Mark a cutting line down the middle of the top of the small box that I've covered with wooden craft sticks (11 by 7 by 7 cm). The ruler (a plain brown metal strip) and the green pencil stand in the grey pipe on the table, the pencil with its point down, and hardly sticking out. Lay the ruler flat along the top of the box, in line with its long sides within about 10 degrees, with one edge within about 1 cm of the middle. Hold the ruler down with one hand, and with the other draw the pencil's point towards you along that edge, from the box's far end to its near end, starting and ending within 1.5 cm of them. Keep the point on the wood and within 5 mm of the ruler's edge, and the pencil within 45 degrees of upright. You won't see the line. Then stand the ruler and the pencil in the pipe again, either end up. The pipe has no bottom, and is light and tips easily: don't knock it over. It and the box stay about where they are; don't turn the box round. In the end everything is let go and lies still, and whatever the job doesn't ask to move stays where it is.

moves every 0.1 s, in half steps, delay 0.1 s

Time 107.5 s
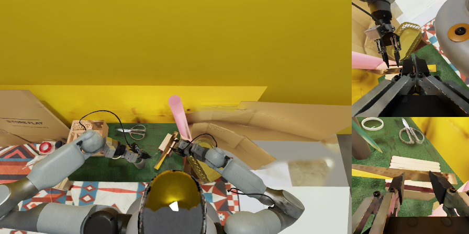C566 R494792339429555544540481589040e619740250 L473756311581559492461542418003e359687250

R484500461534484497500 L471440511484488502498
R482502462534482497500 L469446511484488502498
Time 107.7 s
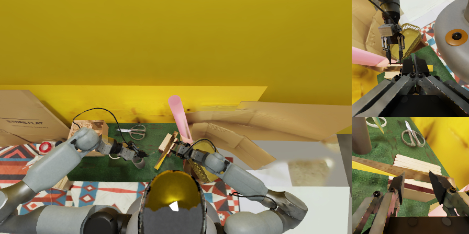C566 R493792336428551547535468588040e620738248 L470750311580559491464536414003e359688247

R484506461534484497500 L467452513484486502498
R484502463534484497496 L465460514484486500498
